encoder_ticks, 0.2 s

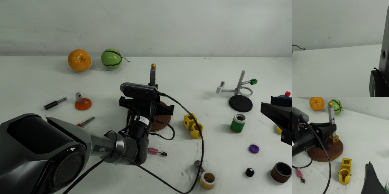R joints -13 79 -32 -74 -47 49, 354 -224 198, 79 53 -31, 56 -83 -1, 25. L joints -36 142 -84 -26 -58 15, 549 -2 77, 97 -25 0, -25 -97 0, 14. Camera 18 28 527, 74 -2 -67, -1 -100 1
1897,2951,1682,1207,1518,2602,25,1642,3666,1087,1755,1394,2219,14

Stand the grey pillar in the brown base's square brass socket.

1897,2951,1682,1207,1518,2602,25,1681,3652,1113,1910,1406,2134,0
